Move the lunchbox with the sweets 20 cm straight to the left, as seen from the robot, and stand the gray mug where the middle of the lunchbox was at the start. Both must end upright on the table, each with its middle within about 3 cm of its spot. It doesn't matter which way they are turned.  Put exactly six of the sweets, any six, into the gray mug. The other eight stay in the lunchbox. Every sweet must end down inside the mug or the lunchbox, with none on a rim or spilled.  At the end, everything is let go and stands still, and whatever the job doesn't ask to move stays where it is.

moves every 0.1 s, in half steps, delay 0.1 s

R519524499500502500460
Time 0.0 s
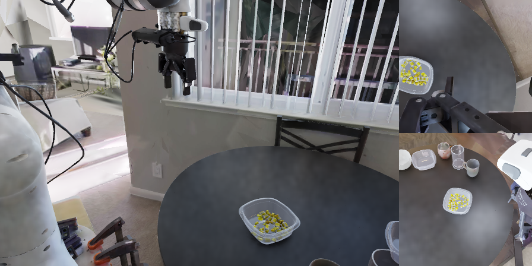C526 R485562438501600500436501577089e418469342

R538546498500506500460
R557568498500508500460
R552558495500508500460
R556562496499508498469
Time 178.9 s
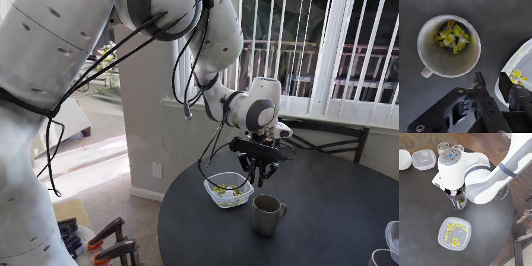C526 R550635432502600500416501555024e479499367

R443500547498482505500
R445504553497480503500
R444506562497476503500
R455504551497482503500
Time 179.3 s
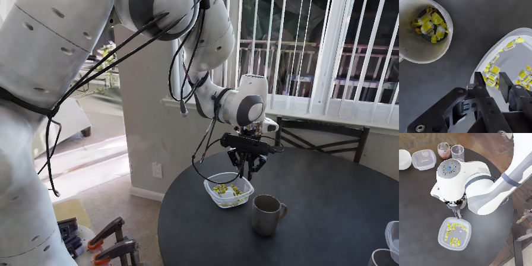C526 R542635441502600500411501546024e478500371

R457504557498480505500
R459504561498480505500
R457506566499478503500
R463506555499482503500
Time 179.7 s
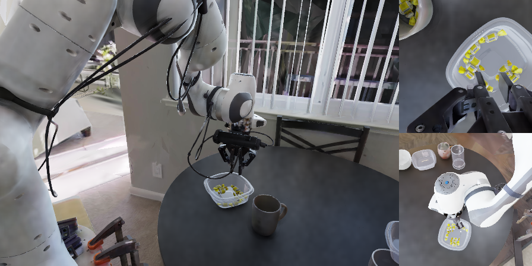C526 R535636451501600500407501537024e477501375

R465506550497488503500
R471504543497494503500
R476502537
R478500532
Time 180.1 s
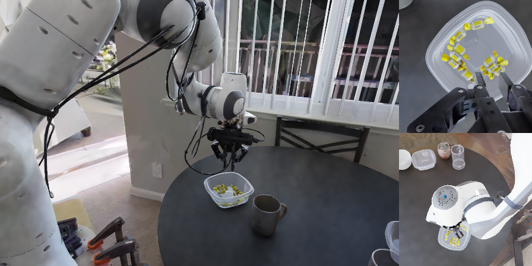C526 R530637459501600500405501530024e476503379

R480500527
R484500521
R486500518
R487500516
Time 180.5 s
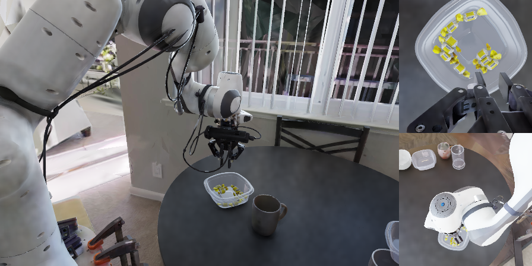C526 R528638463501600500404501529024e475505381

R486500514
R484498515
R487498511
R489498506
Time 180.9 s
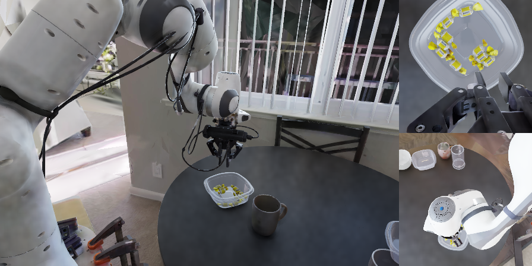C526 R526638466501600500404501529024e475506382

R494496502
R495496498
R495496498
R495496498
R495496498
R495498498
R495498498
R495498498
R495496498
R495496498
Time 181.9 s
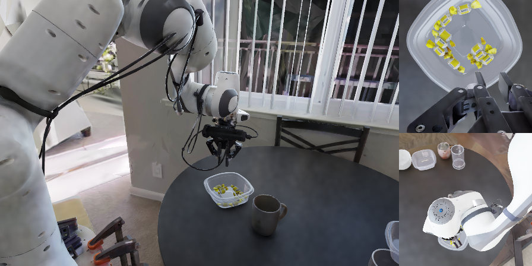C526 R526638467501600500404501529024e475506383

R495496498
R493496498
R493498498
R492524486500494504506
R489550472500488506506
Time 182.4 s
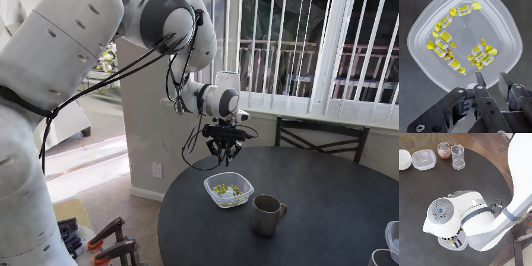C526 R526638466501600500404501530025e475507383

R491554469501486508500
R491568465504482509500
R491574465504480509500
R487560473505482509500
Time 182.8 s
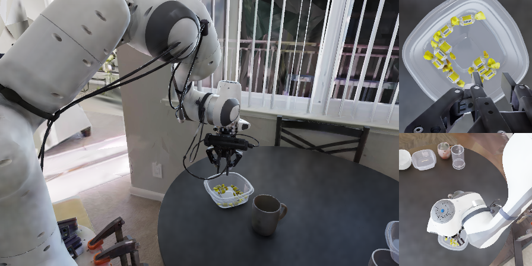C526 R526647462498600498403499523030e478510383

R485560484507486506500
R486556492506490504500
R487552499506492504500
R492544501505494502500
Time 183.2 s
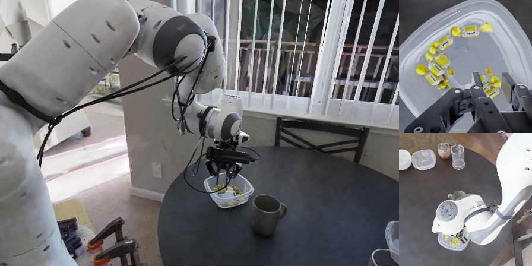C526 R524657458495600498402496517030e481515383

R497538503504496500500
R503530503
R504526505
R504522505
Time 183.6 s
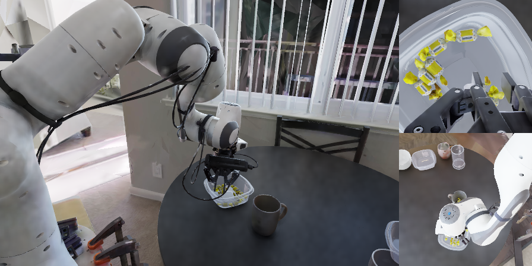C526 R523663458494600498401495516030e483519384

R505520507
R505520507
R505520507
R504516505
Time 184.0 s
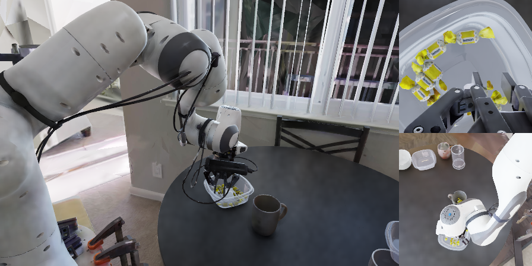C526 R523666458494600499401495516030e483522384

R504510505
R504504505
R504500505
R502502506
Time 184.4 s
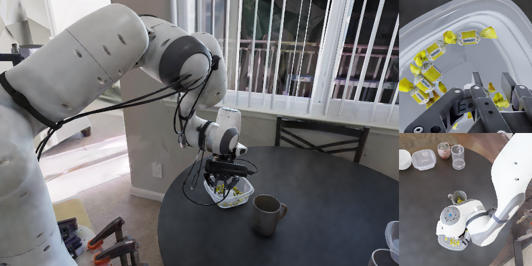C526 R523668458494600499401495516030e484523385

R501502504
hold
R501500502502498499470
R500502500501498502470
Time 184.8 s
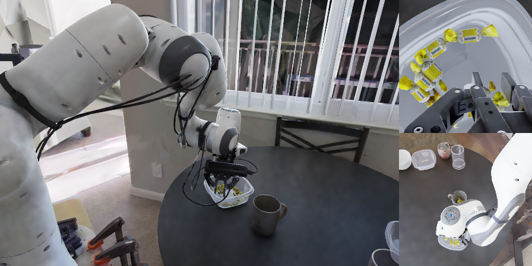C526 R523668458495600499401495515028e484523385

R500500500501500502474
R500500500501500502483
R500500500500500500493
R500498500500500500495
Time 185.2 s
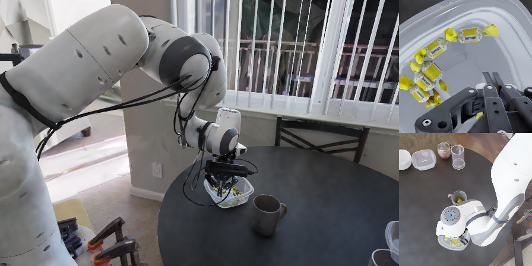C526 R523668459495600500401495515006e484523385

R500498500500500500495
R507490489500500500495
R513482478
R521454466
R526426456
R525394452500500496495
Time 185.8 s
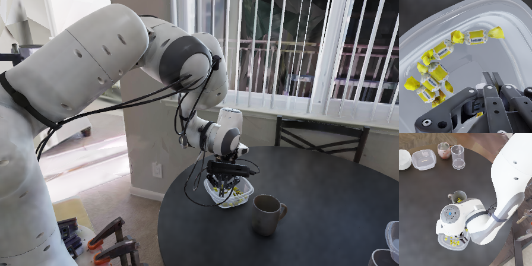C526 R526667457496600500401496515006e484522384

R513372450497500493495
R493394458
R478426465
R471460468
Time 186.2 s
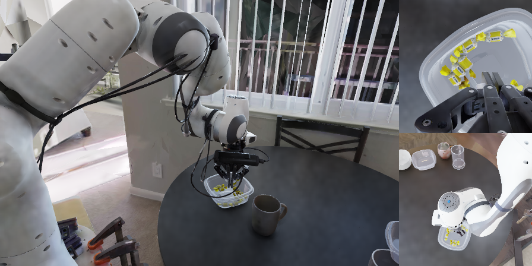C526 R533654455501600501401501515006e482514380

R470482473495502504495
R474490476496502506495
R479488478
R481486479
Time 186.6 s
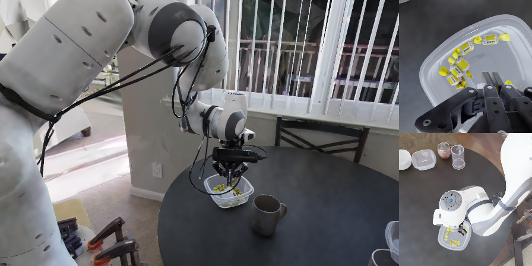C526 R531652453501600500401501514006e481511379

R482486481
R482486481
R482484481
R482484481
R482484481
R482486481
R482484481
R483484483
R484484487
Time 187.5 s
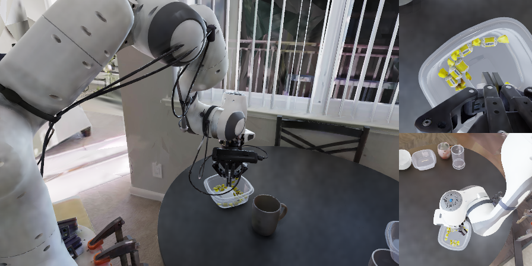C526 R531652453501600500401501514006e481510379

R484486487
R484486487
R484486487
R487486488
R487486488
R487486488
R487486488
R485486489
R488488490
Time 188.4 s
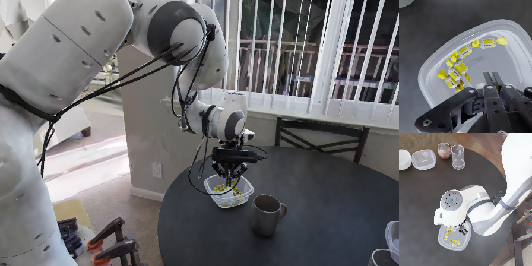C526 R530651452500600499401500514006e481510378

R491490493
R492494495
R492496497
R493498498
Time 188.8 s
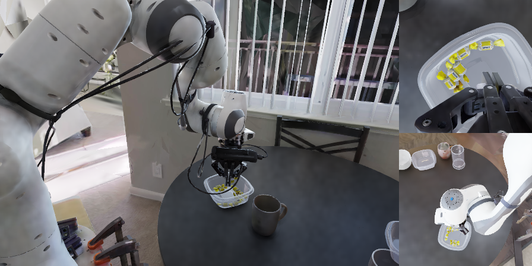C526 R530650451500600499401500514006e480509378

R495496498
R495496498
R495496498
R495496498
R493496498
R496498500
R496498500
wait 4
R500460494490502508495
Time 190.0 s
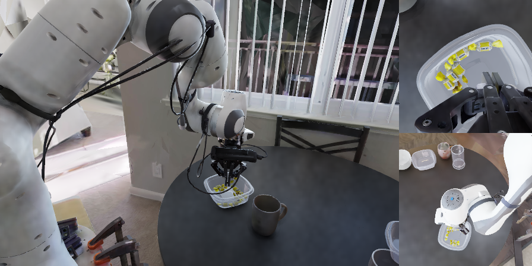C526 R529650451499600499401500514006e480508377

R503422486480502516495
R522392468472500521495
R542378452469498525495
R554410439471496526495
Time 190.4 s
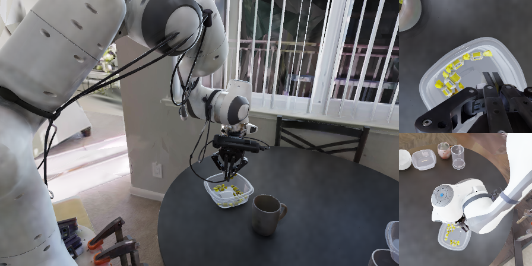C526 R529640446491599487402493517006e479505376

R560450432475496524495
R562484432479496523495
R548510458487498516495
R552522461493498511495
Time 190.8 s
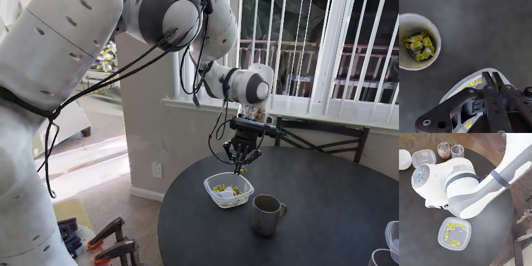C526 R535627433480594472403485519006e479504374

R555526458498498507495
R562522442
R554518456
R554518452
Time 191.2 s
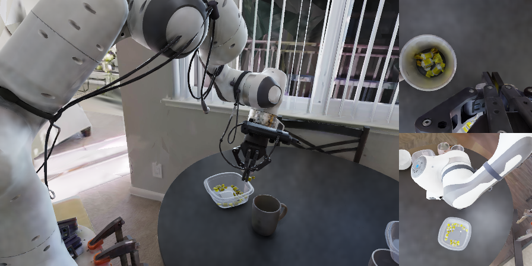C526 R540628425476592470404482520006e482506372

R557520448
R562522438
R551522453
R546548470
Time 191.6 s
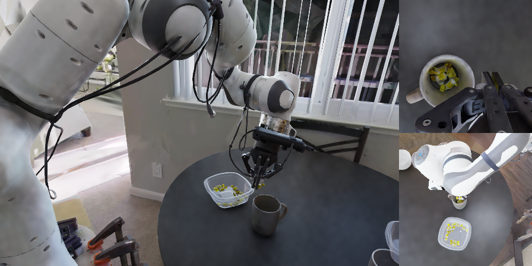C526 R546628415475592471404480520006e484506368

R542574486501494497495
R541590495501494497495
R541582501500494496495
R541576506500494496495
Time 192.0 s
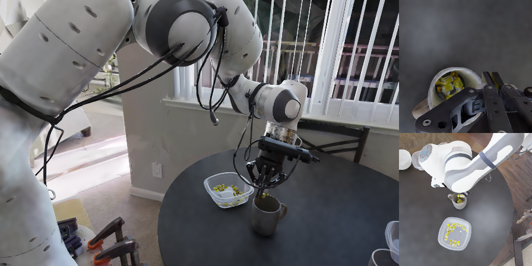C526 R548634411473592471405479521006e486509367

R542568510500492494495
R541562512500492494495
R541558512499492492495
R538554511499492492495
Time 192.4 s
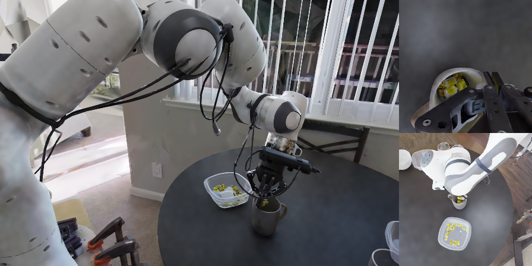C526 R549641411472592471405478521006e489514368

R538550509499492492495
R535548508499492492495
R533554507500492494495
R532558505500492494495
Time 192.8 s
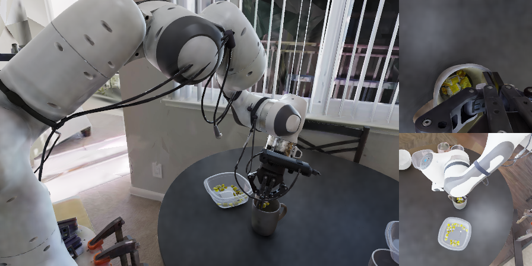C526 R550643412473592471405478521006e490516369

R532556505500494494495
R531548503500492494495
R529540504500492494495
R529532504497492493495
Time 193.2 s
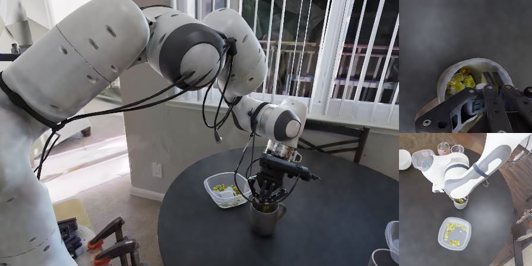C526 R550647412473592472405478521005e490518369

R529528504497492493495
R529526502497492493495
R529526502498494494495
R529526502498494494495
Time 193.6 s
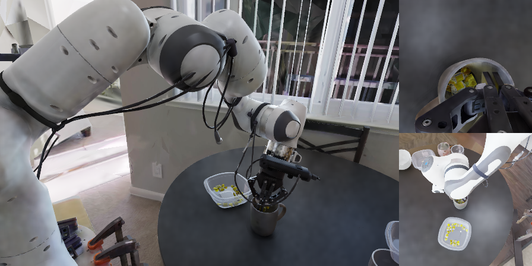C526 R551647412473592472405478521005e491518370

R526526501498494494495
R526526501498494494495
R524526502498494494495
R524526502498494494495
R524526502498494494495
R524526502498494494495
R524528502498494494495
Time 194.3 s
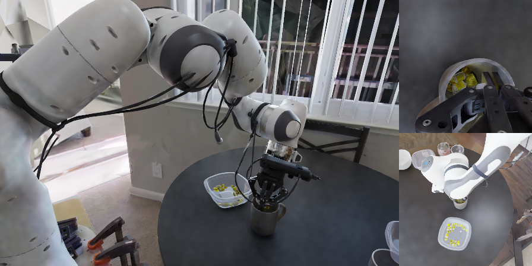C526 R551647412473592472404479521005e491519370

R522526500498494494495
R518520502500494496495
R516510503
R516504503
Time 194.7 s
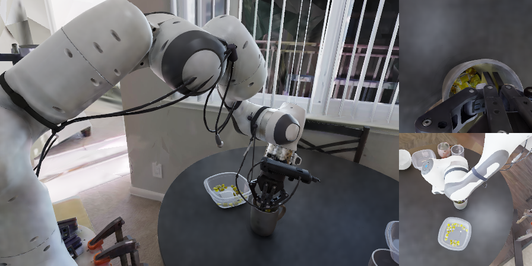C526 R552650412475592470404480519005e491521371

R516504503
R514504503
R513504501
R513504501
R513504501
R513504501
R513504501
R511504502
R507504502
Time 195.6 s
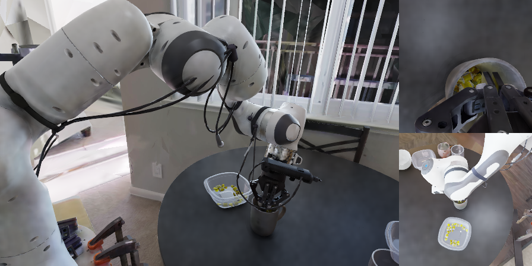C526 R553650412476592470404481518005e491521371

R503504503
R501504502
R501502502
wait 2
R506484504500500500514
R508466510500500500513
